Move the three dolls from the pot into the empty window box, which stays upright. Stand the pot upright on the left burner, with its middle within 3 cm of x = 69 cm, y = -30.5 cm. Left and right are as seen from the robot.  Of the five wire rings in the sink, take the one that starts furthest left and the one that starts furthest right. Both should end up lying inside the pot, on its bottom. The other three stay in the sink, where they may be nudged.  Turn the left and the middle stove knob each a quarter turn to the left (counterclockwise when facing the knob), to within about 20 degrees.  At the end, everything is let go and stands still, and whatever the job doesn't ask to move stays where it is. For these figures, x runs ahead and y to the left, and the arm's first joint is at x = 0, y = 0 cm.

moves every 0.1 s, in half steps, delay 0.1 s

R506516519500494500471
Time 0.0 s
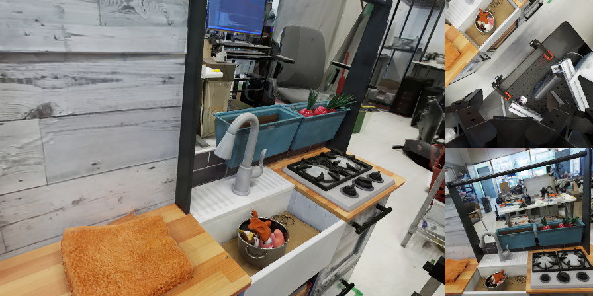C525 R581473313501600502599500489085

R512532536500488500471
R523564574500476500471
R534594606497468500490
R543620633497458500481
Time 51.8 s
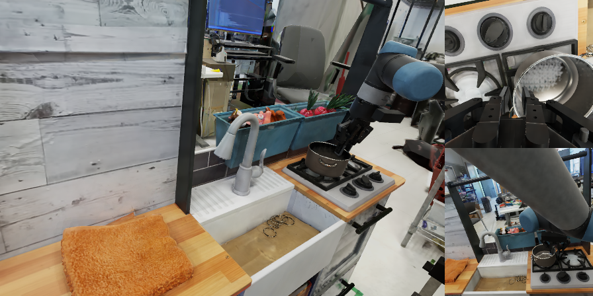C525 R599578436488599508411493454020

R450408435501496499500
R412432404503492497500
R376462377504490496500
R354482360503488494500
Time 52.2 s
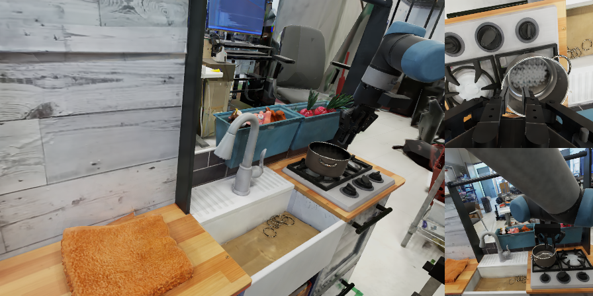C525 R594567430488599509412494453020

R342494349503488494500
R336500346503486494500
R335510345504486496500
R335518345506486495500
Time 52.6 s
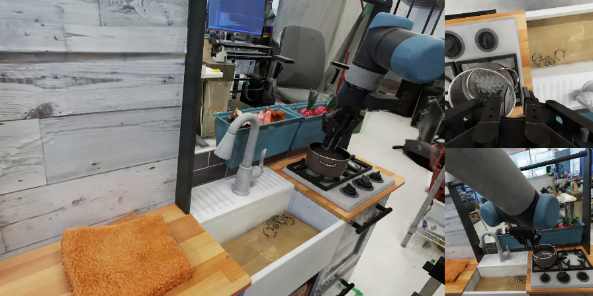C525 R576566413490599509414496449020

R349556357504484496500
R361590370503484494500
R391634399502482496500
R416670422499482496500
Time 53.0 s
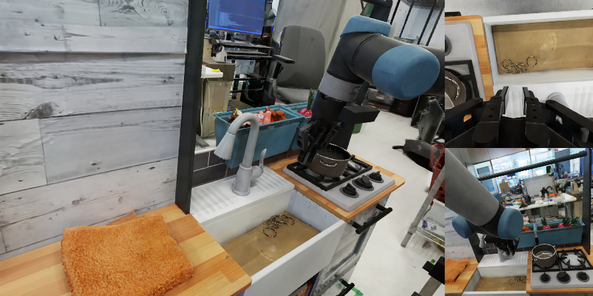C525 R558572396491599511418499443020

R439692447499484496500
R456702465497486497500
R469688482499490499500
R478670494499494499500
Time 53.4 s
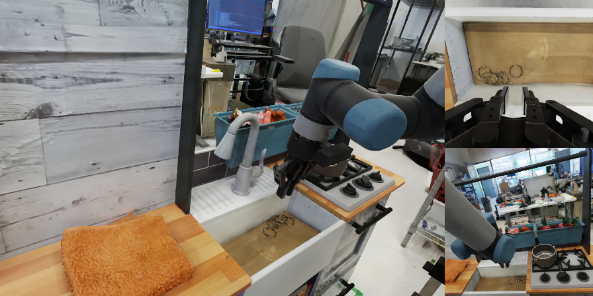C525 R549593389492599509422500438020

R484634498
R489604502
R493568501
R494540500
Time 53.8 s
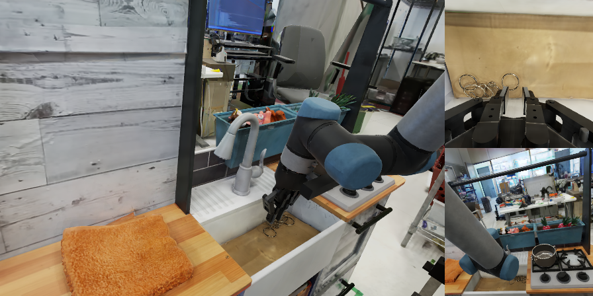C525 R547610389493599509423500437020

R496522498
R496512498
R497506500
R497504500
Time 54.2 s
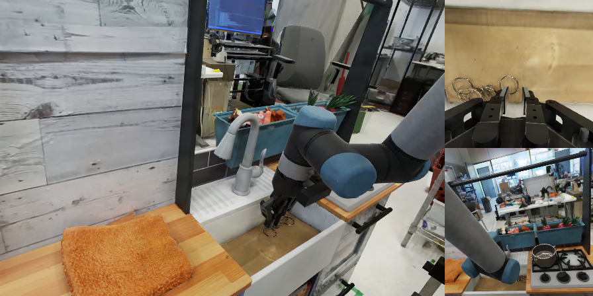C525 R547614389493599509423500437020

hold
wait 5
R499512501
R497526503
R496534504
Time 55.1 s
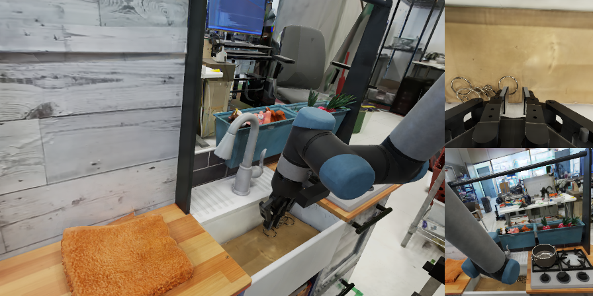C525 R547615389493599509423500436020

R496538504501500501500
R497536503
R497532503
R497528503
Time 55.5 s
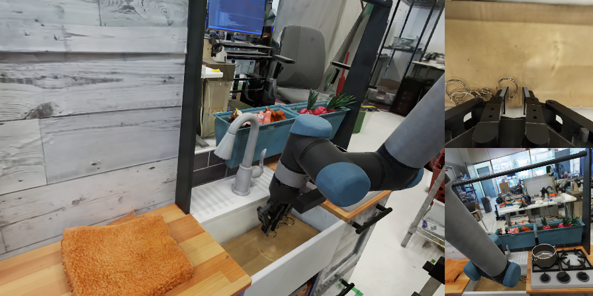C525 R546619389492599509423500436020

R497526503
R499520501
R499514501
R497508500
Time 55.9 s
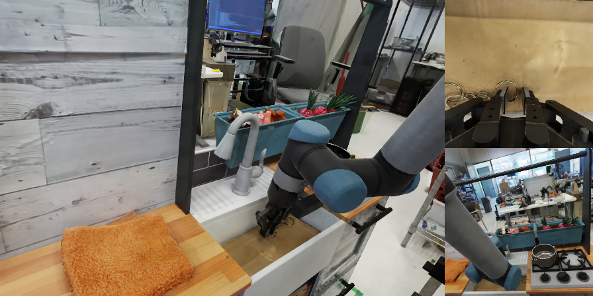C525 R546622390492599510423500436020

R499504499
hold
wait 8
R500502497500500500480
R500502497500500500480
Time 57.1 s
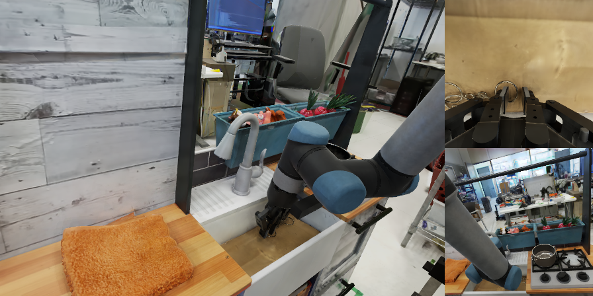C525 R546622390492599510423500436020

R500502497500500500480
R500502497
R500498494499500499488
R502494493499500499494
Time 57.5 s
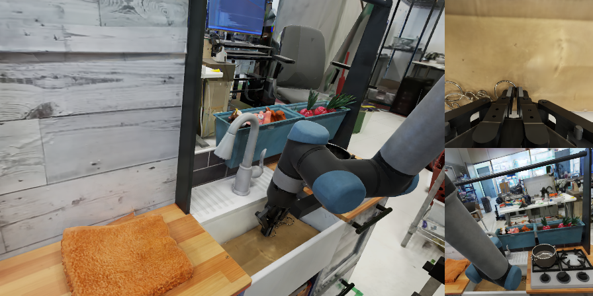C525 R546622390492599510423500436006

R502494493499500499495
R502494493499500501495
R502494496
R502494496
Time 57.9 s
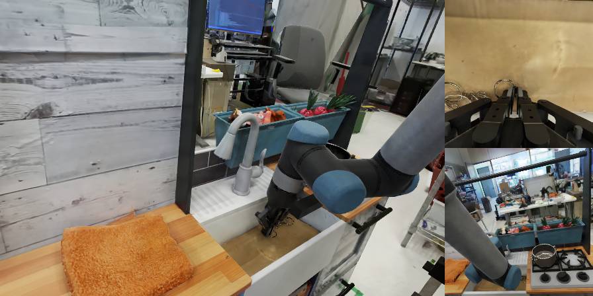C525 R546622389492599510423500436005

R501494499
R501494499
R501494501
R501496501
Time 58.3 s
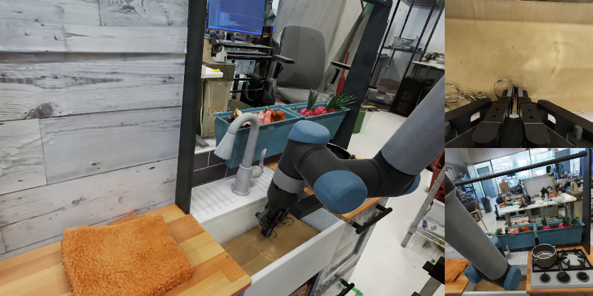C525 R546622389492599510423500436005

hold
hold
hold
hold
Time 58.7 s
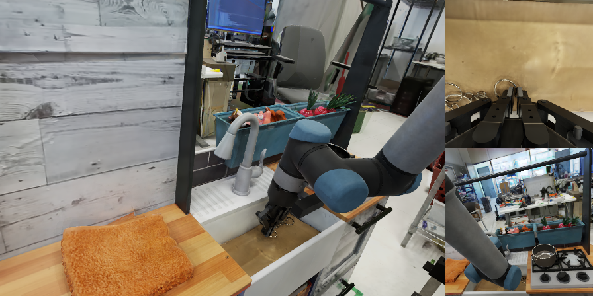C525 R546621389491599510423500436005

hold
hold
hold
hold
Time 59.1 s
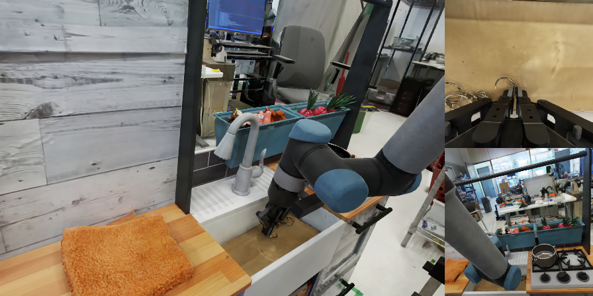C525 R546621389492599510423500436004

R501484499
R503468497
R504434493
R507404490
R516358493500500497496
R523322501
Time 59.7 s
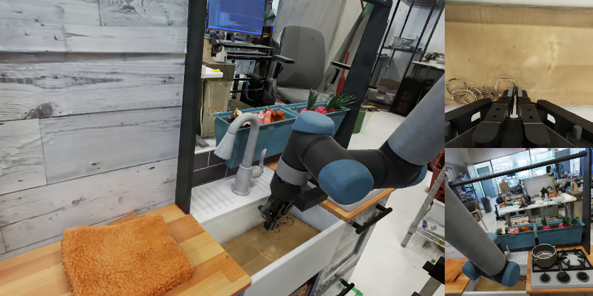C525 R546615389492599510423500436004

R532296514497500497496
R540280525496500496496
R558282547496500496496
R573288566495500494496
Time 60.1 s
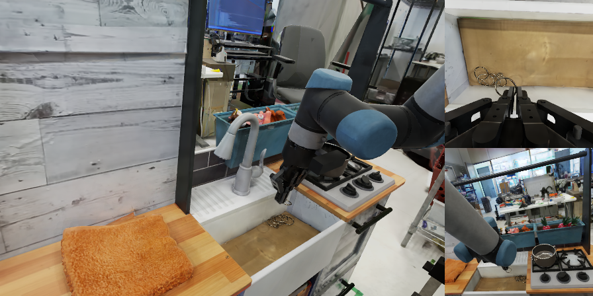C525 R549592390493599509423500436004

R600328595
R622364624
R641410647
R653444663
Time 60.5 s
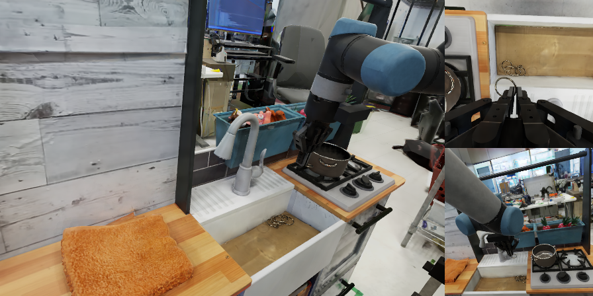C525 R560571401495600507423500436004

R653470663
R649488659
R619528630
R590560602
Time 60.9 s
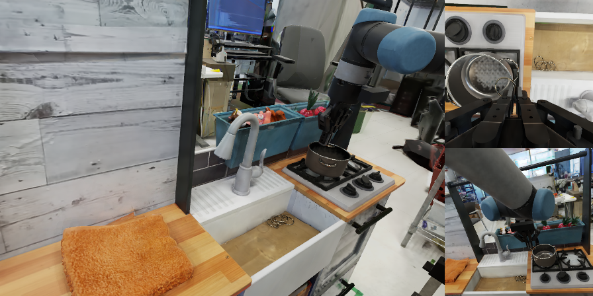C525 R578565420495600507423501436004

R557588567
R531606542
R516604523
R507596513
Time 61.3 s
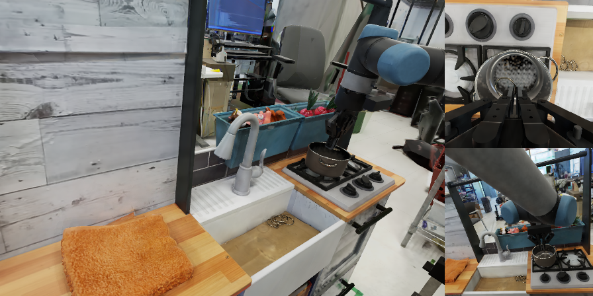C525 R586573429495600507423501436004

R503582506
R500570503
R500550503
R499534501
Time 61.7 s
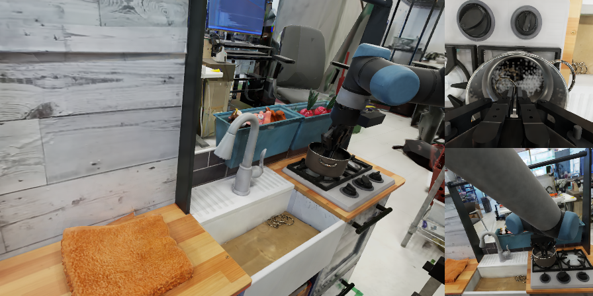C525 R587583430495600507423501436004

R499522501
R499514501
R499510501
R499508501
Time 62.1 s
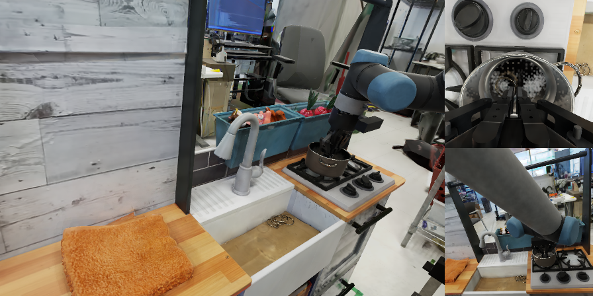C525 R587586430495600507423501436004

R499506501
hold
hold
hold
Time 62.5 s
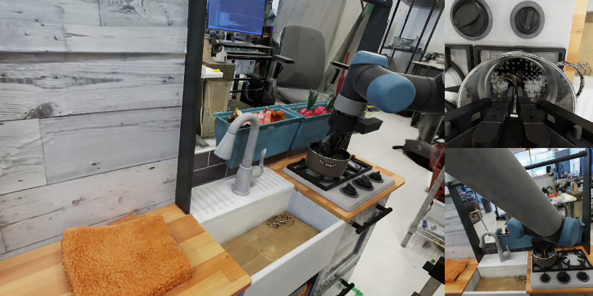C525 R587587431495600507423501436004

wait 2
R501500499500500500514
R501498499500500500513
R503476497500500500513
R503454494500500500513
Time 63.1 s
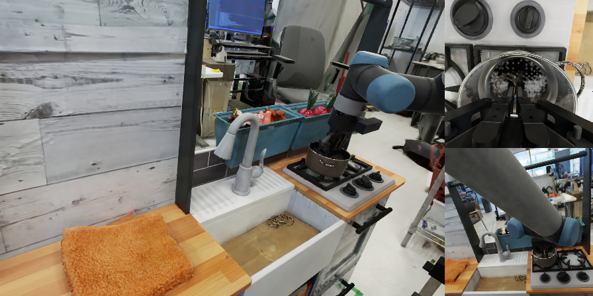C525 R587587431495600507423501436007

R506412492500500500507
R507374490
R487368468
R468370445501500501500
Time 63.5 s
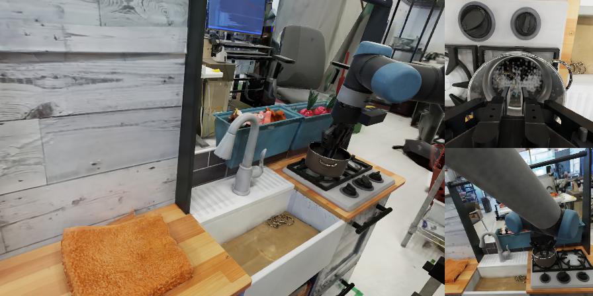C525 R587579430495600507423500436017

R431406409503500503500
R399440378506500503500
R376478356507500504500
R365504344508500506500
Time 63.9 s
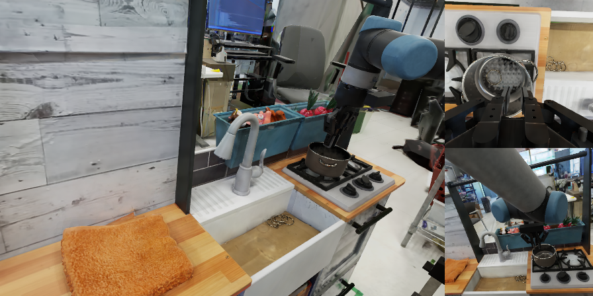C525 R580568421494600507423500437017

R372552355519500491500
R382590369528502477500
R411634402537502460500
R437668430544504448500
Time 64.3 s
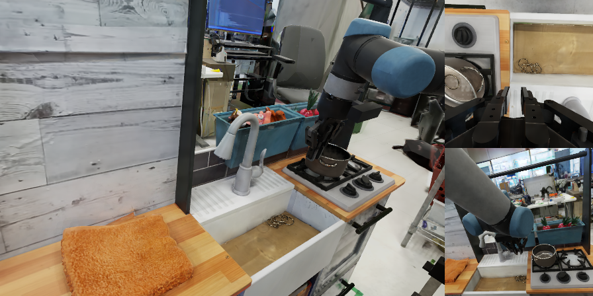C525 R565573404497599514423506437017

R466686464541504450500
R488694490535504456500
R505676509524502470500
R515656525515502481500
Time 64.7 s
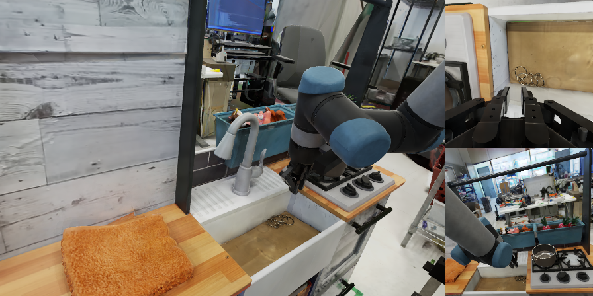C525 R560594398517594529426532441017

R518620527509500489500
R516592526506500495500
R512558519
R509534513
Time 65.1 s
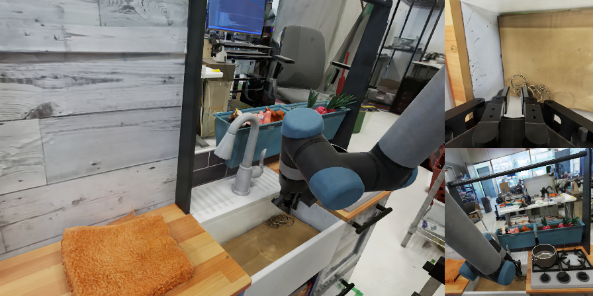C525 R561610401523591534428539443017

R505516509
R504506507
R503502506
R503500503
